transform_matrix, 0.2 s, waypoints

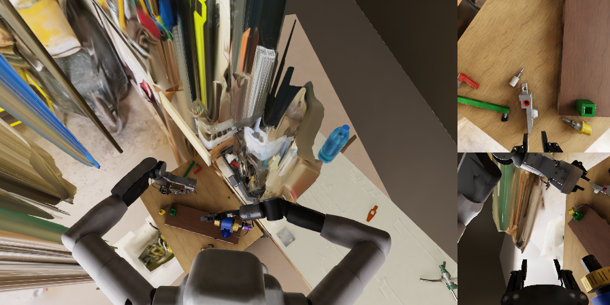R 292 98 189, -10 92 -38, 38 -32 -87, 44. L 461 302 15, 6 -3 -100, -98 16 -7, 22. Camera 37 12 1202, 47 2 -88, 5 -100 1
right matrix: 0.918 0.384 -0.097 0.292 0.230 -0.318 0.920 0.098 0.322 -0.867 -0.381 0.189; gripper: 0.044
left matrix: -0.161 -0.985 0.063 0.461 -0.987 0.159 -0.030 0.302 0.020 -0.067 -0.998 0.015; gripper: 0.022

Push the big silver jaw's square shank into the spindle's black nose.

left matrix: -0.152 -0.987 0.055 0.462 -0.988 0.151 -0.022 0.304 0.014 -0.057 -0.998 0.010; gripper: 0.021
